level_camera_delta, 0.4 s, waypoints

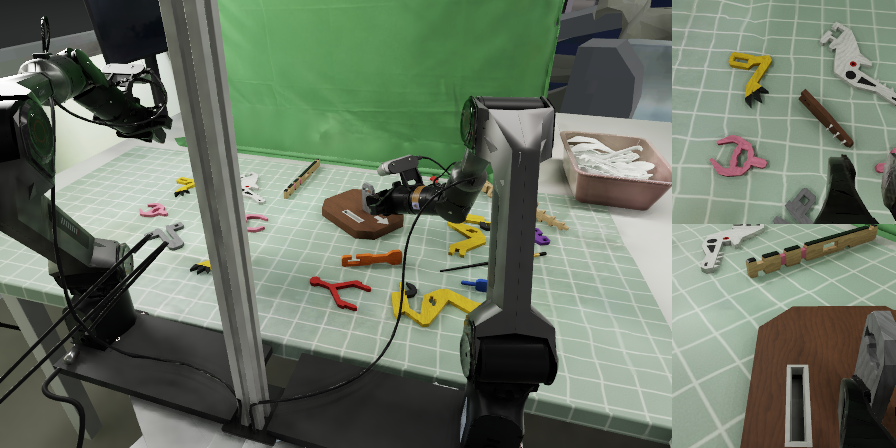R 87 463 833, -59 39 71, 77 2 63, 22. L -355 303 805, 15 67 73, 98 0 -20, 22. Camera 531, 0 54 84, 100 0 0

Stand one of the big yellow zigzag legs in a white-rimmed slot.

R506500503500503500499 L500500500500500500501
